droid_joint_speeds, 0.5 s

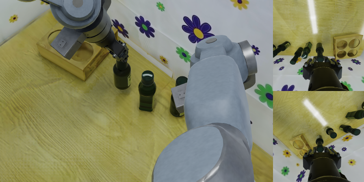R joints 61 63 -115 83 13 11 -53, 593 -244 167, 21 -16 -96, 59 81 0, 32. L joints -55 -65 97 -94 14 -17 52, 580 87 169, 38 0 -93, 2 100 1, 32. Camera 123 -395 1065, 39 36 -85, 68 -73 0

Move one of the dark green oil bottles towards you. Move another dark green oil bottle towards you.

[0.10, -0.22, -0.01, 0.25, -0.60, 0.46, 0.29, 1.00, -0.03, 0.17, -0.01, -0.22, 0.52, -0.40, -0.38, 1.00]
